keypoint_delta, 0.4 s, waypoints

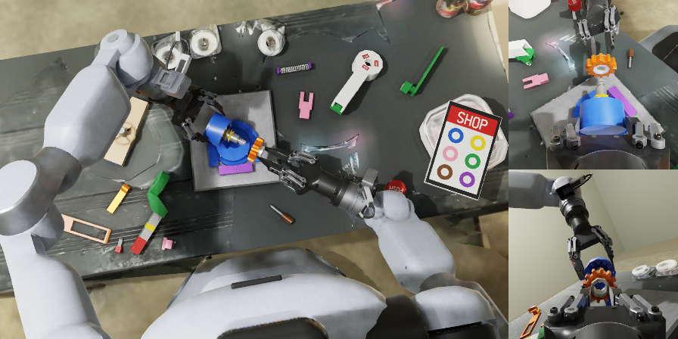R 21 1380 258, -90 0 44, 41 40 82, 27. L -82 1378 314, 51 82 -26, -45 -1 -89, 64. Camera 1500, 0 99 16, 100 0 0

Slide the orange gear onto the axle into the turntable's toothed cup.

R491499509511512520488490475 L500500499519500539481500465
